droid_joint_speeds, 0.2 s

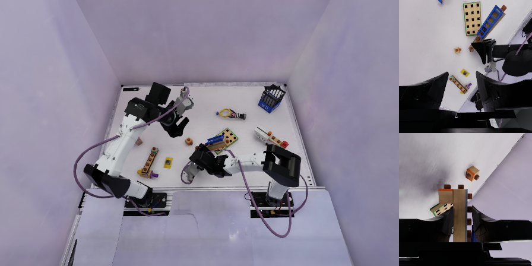R joints 70 98 50 0 31 -80, 245 25 80, 68 36 -64, 37 58 72, 43. L joints -26 82 96 -72 19 26, 255 136 273, 30 -51 -81, -85 -53 1, 70. Camera -178 27 953, 51 1 -86, 0 -100 -2

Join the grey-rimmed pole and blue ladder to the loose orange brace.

[-0.04, 0.00, -0.09, 0.22, -0.08, -0.58, 1.00, -0.12, 0.34, 0.37, -0.07, 0.32, 0.43, 0.14]
